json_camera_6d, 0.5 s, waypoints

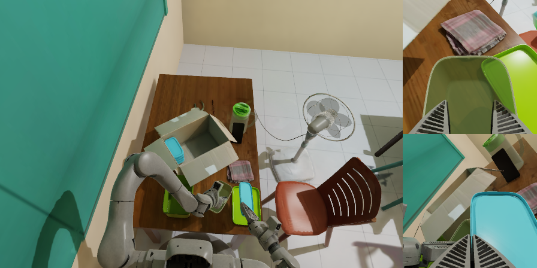R 213 366 1250, -44 -56 70, 71 26 65, 1. L 104 342 1362, 32 12 94, 84 42 -34, 61. Camera 1420, 1 -57 -82
{"right": {"position": [0.213, 0.366, 1.250], "rotation": [0.545, -0.788, -0.285, 0.713, 0.257, 0.652], "gripper": 0.001}, "left": {"position": [0.104, 0.342, 1.362], "rotation": [0.431, -0.902, -0.037, 0.843, 0.416, -0.342], "gripper": 0.061}}

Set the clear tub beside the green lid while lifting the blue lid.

{"right": {"position": [0.213, 0.365, 1.241], "rotation": [0.637, -0.735, -0.234, 0.609, 0.293, 0.737], "gripper": 0.000}, "left": {"position": [0.118, 0.375, 1.400], "rotation": [0.438, -0.899, -0.005, 0.858, 0.420, -0.294], "gripper": 0.072}}
